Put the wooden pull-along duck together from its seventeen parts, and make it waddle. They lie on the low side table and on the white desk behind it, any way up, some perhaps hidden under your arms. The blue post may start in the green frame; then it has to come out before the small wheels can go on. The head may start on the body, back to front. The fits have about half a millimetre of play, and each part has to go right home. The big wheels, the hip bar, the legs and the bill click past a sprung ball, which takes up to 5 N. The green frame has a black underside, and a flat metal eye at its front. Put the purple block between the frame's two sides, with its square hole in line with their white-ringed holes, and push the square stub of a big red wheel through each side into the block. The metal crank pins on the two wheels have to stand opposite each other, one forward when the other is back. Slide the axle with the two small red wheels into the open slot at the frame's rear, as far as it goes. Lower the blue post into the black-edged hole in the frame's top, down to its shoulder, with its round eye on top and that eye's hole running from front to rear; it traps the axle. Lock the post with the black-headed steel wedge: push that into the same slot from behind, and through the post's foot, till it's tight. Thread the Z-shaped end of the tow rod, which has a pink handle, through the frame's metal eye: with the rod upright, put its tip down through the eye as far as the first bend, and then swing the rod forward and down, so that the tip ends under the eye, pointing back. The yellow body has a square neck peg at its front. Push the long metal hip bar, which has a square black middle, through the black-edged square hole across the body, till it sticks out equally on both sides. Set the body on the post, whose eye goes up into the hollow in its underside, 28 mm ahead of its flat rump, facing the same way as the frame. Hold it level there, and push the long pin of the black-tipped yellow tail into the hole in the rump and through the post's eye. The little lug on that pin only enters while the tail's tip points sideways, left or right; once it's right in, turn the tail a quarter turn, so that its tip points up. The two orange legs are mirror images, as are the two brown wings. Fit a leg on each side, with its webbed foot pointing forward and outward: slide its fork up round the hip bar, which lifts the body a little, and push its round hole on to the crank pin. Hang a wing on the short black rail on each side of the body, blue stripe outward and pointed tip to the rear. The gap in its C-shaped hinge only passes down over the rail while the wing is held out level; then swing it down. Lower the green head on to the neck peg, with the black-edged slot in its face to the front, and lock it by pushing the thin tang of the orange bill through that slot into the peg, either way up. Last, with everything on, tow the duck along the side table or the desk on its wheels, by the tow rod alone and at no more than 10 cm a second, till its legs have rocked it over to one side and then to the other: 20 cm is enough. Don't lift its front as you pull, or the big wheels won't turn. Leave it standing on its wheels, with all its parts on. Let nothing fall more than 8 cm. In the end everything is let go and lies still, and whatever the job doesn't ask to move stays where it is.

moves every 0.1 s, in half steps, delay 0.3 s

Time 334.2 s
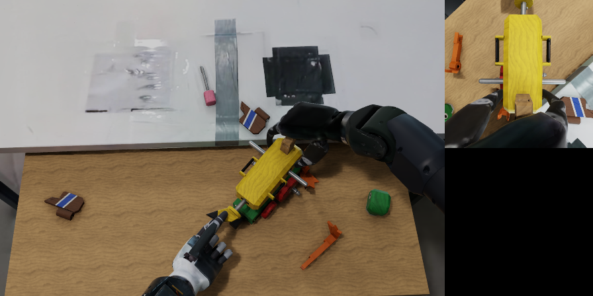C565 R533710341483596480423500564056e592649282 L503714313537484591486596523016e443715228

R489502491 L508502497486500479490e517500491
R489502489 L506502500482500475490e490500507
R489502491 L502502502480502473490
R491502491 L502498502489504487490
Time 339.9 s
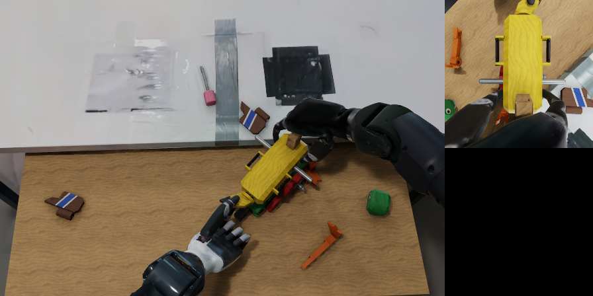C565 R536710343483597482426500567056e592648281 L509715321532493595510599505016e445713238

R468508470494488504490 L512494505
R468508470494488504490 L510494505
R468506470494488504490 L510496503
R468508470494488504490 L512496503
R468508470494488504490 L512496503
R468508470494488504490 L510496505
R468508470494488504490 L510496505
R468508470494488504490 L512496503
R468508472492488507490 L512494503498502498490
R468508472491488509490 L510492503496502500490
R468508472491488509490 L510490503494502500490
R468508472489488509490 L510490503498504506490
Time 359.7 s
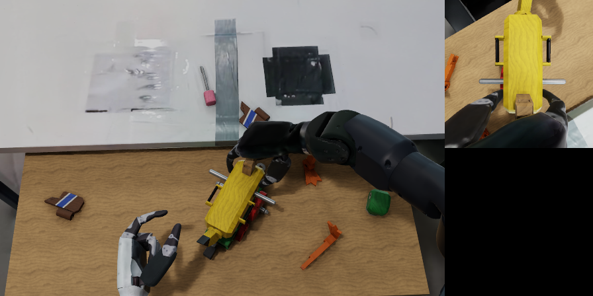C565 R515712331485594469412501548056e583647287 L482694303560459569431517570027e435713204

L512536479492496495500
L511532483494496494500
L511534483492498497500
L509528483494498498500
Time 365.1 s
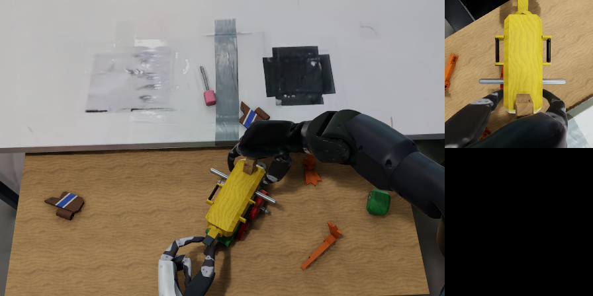C565 R516712331485594469413501549056e583647287 L495709298564472572425501566016e447713199

hold
hold
hold
L489506489
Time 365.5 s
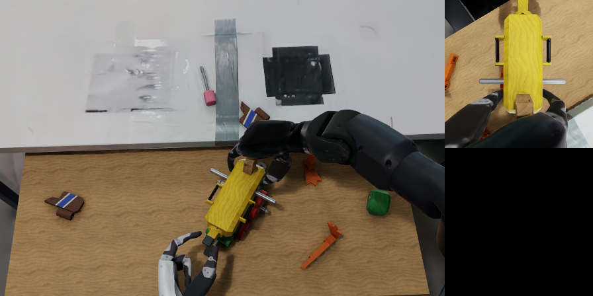C565 R516712331485594469413501548056e583647287 L495709298564472572425501567032e446713199

L480510475
R500500498500500500515 L474514470
R500500500500500500515 L471516468
R502486504500498500513 L472514470
R505470510 L472516470e483488463
R505476510 L480512479e494490472
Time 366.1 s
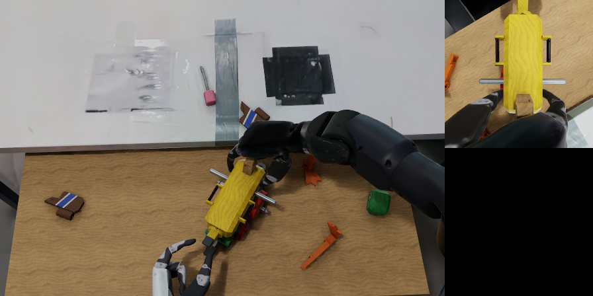C565 R515712331485594469412501548058e583647287 L492710294564472572425501567032e444712195

R505474512 L491508491
R509476511 L498502498
R509474511
R507480510
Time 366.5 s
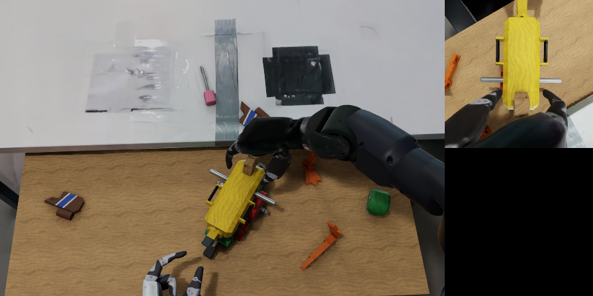C565 R515709331485594469412502548061e583645288 L489712290564472572426501567032e441711191

R505484508
R505486508
R507486508
R507484508
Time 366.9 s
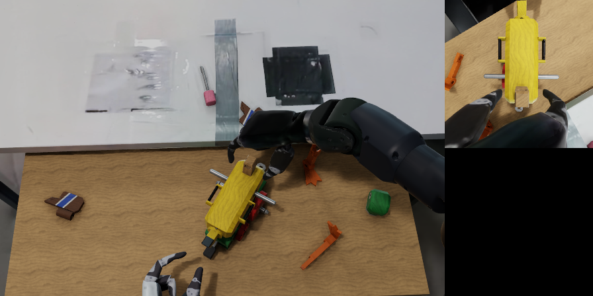C565 R516705333485594470412502548061e584644287 L489712290564472572425501567032e441711190

R507484508
R504490506
R504494504
R504498502
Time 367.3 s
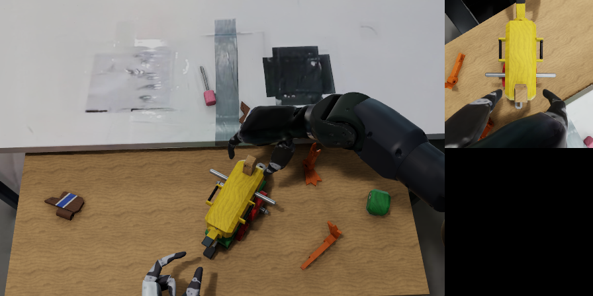C565 R516703334485594470412502548061e584644287 L489712290564472572425501567032e441711190

R504498502
R504498502
hold
hold
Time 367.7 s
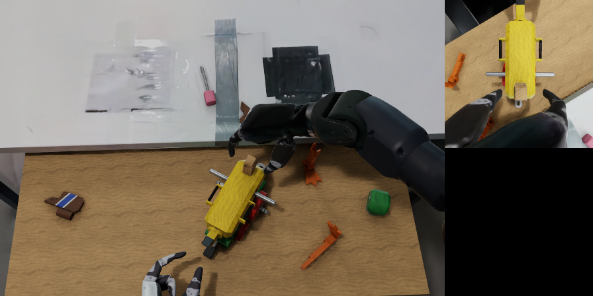C565 R516702334485594470413502549061e584644287 L489712290564472572425501567032e441711190

hold
R533474489504502498500
R567448479508502493500
R592432477513504489500
R599428478515506489500
R587438477515506489495
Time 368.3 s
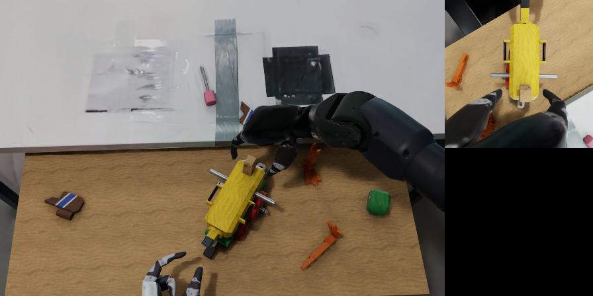C565 R519699332486595470412502547061e588642285 L489712290564472572425501567032e441711190

R577452478515506489495
R566460477515504489500
R566464475517506487500
R568464473519508486500
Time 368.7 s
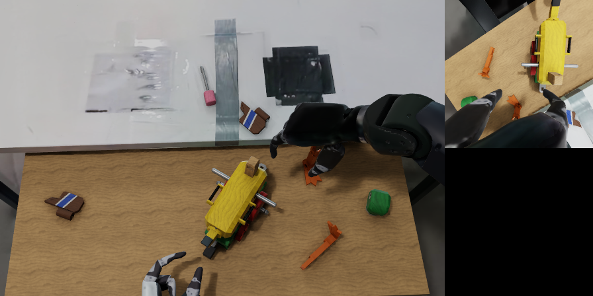C565 R536688327492597479414504550061e603632276 L489712290564472572425501567032e441711190

R564466471519506486500e549474438
R566470469521506484491e547478434
R565476465523508484491
R556488468517508487500
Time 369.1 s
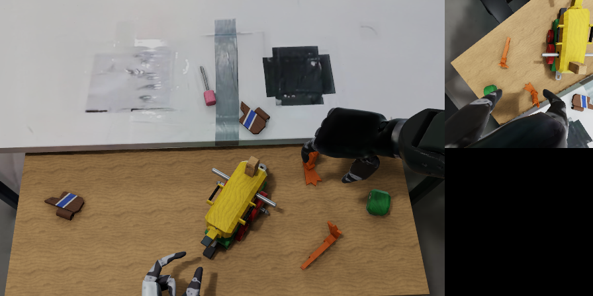C565 R548681322501600491416506553061e613625267 L489712290564472572425501567032e441711190

R553496464519508485500
R555498462525508480500
R549508454526508478491
R545516454526508478491
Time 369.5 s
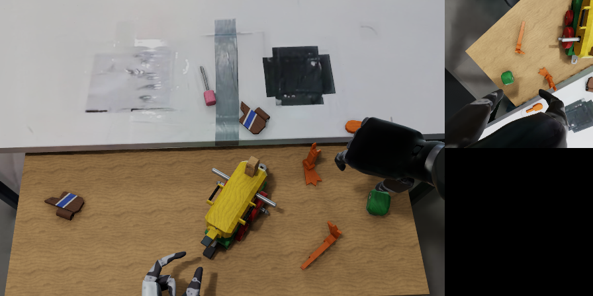C565 R559677316512599505419507558053e620621255 L489712290564472572425501567032e441711190

R530532452525508480491
R522542452523508480495
R506558451521508480494
R496568452521506480500e499620492
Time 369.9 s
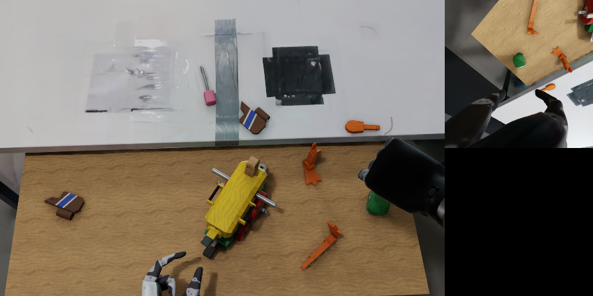C565 R568676311529592526423506564043e625620245 L489712290564472572425501567032e441711190

R476586450515506485500e489664491
R470602448513508489500
R471586456502504496500
R467586460500502496500
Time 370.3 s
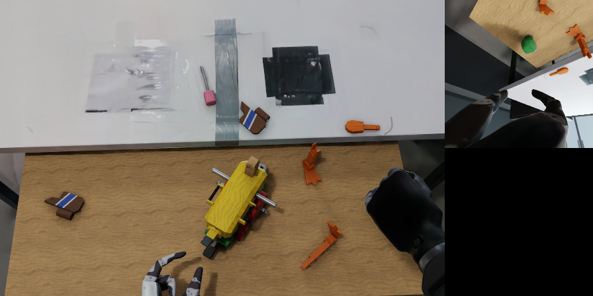C565 R572682306547577543428505569036e625632243 L489712290564472572425501567032e441711190

R470576476511504489500e455638459
R462586475509504489500e446646446
R461596469504508494500
R458592473506506494500
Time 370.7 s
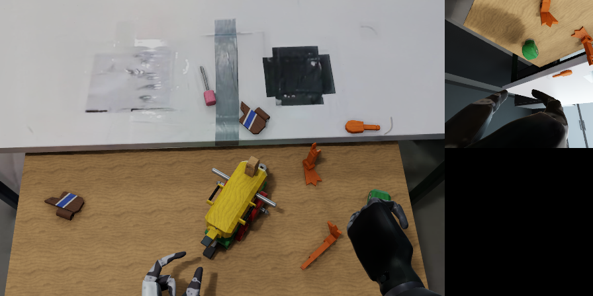C565 R568694302555567551431502572035e621656241 L489712290564472572425501567032e441711190

R456588479507504491500e427610433
R450588482503502492500e422602428
R450586482502506496500
R453576486502504498500
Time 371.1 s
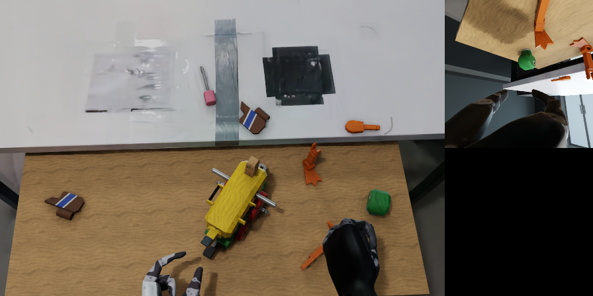C565 R562707300562556555433500574035e610678233 L489712290564472572425501567032e441711190

R463550491e444548454
R467540494500500500500e448542452
R476536496
R473540494500502500500
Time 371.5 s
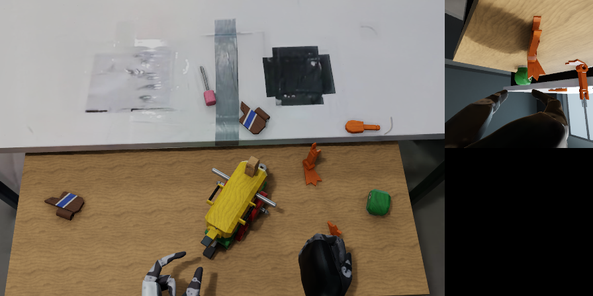C565 R554720298566551556435501576035e598693224 L489712290564472572425501567032e441711190

R476528498e462522477
R478524498502500500500e466520477
R484520495
R486520497
